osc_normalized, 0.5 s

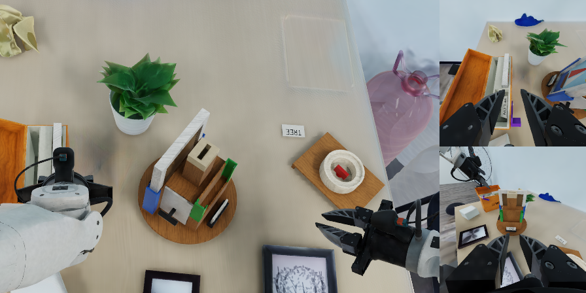R 336 -217 232, 50 70 -51, 82 -57 1, 20. L 436 242 206, 62 0 -79, 0 -100 0, 31. Camera 11 193 1170, 45 -21 -87, -9 -98 19

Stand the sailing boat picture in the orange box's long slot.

[0.000, 0.000, 0.000, 0.000, 0.000, 0.000, 0.49, 0.124, -0.470, -0.020, -0.035, -0.304, -0.562, 0.22]
